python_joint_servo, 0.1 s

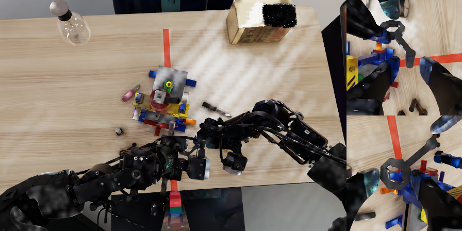R joints 39 50 -69 84 -65 15 57, 219 -83 113, -15 64 -75, 17 77 62, 38. L joints -33 -31 72 114 -23 -28 61, 193 -32 135, 16 -46 -87, -95 17 -27, 26. Camera 154 1 750, 22 -2 -98, -5 -100 1
right.servo_j([0.689, 0.866, -1.209, 1.462, -1.143, 0.265, 1.002])
right.gripper.move(0.038)
left.servo_j([-0.568, -0.545, 1.257, 1.982, -0.400, -0.481, 1.060])
left.gripper.move(0.026)

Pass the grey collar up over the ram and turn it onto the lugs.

right.gripper.move(0.000)
left.servo_j([-0.567, -0.533, 1.261, 1.964, -0.394, -0.483, 1.054])
